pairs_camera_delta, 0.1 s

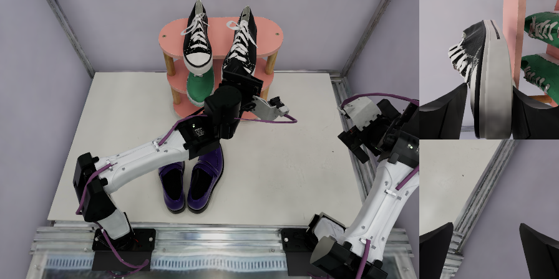R 437 -11 741, 8 -29 95, 70 -67 -26, 88. L 68 -181 711, 39 -78 49, -1 53 85, 48. Camera 947, -2 -51 -86

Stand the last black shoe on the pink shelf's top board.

R: position x=+8 y=+7 z=+5 rotation rx=-2.1 ry=+1.5 rz=+1.6 grip=+1 | L: position x=+3 y=-36 z=+15 rotation rx=+1.3 ry=-0.2 rz=-5.2 grip=-43
